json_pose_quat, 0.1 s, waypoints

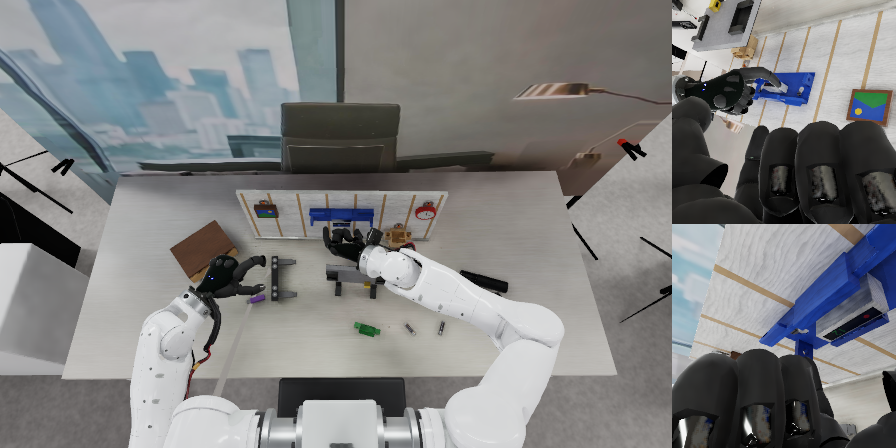R 535 -13 205, 91 -4 -40, -5 -100 -2, 67, tips -42 -105 199, -30 -191 202, -19 -118 105, -9 -115 98, 5 -116 88. L 368 192 279, 3 -86 -52, 99 -5 14, 41, tips -27 129 203, -19 174 196, -13 122 113, 1 121 103, 13 122 90. Camera 22 -5 1233, 45 1 -89, -2 -100 -2
{"right": {"position": [0.535, -0.013, 0.205], "rotation": [0.007, 0.837, -0.026, 0.547], "gripper": 0.067, "thumb": [-0.042, -0.105, 0.199], "index": [-0.030, -0.191, 0.202], "middle": [-0.019, -0.118, 0.105], "ring": [-0.009, -0.115, 0.098], "little": [0.005, -0.116, 0.088]}, "left": {"position": [0.368, 0.192, 0.279], "rotation": [0.382, 0.653, 0.575, -0.311], "gripper": 0.041, "thumb": [-0.027, 0.129, 0.203], "index": [-0.019, 0.174, 0.196], "middle": [-0.013, 0.122, 0.113], "ring": [0.001, 0.121, 0.103], "little": [0.013, 0.122, 0.090]}}

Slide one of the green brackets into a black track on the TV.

{"right": {"position": [0.527, -0.017, 0.216], "rotation": [0.002, 0.841, -0.040, 0.539], "gripper": 0.025, "thumb": [-0.019, -0.129, 0.193], "index": [-0.009, -0.162, 0.192]}, "left": {"position": [0.368, 0.193, 0.280], "rotation": [0.382, 0.654, 0.575, -0.310], "gripper": 0.043, "thumb": [-0.026, 0.130, 0.203], "index": [-0.018, 0.173, 0.196]}}
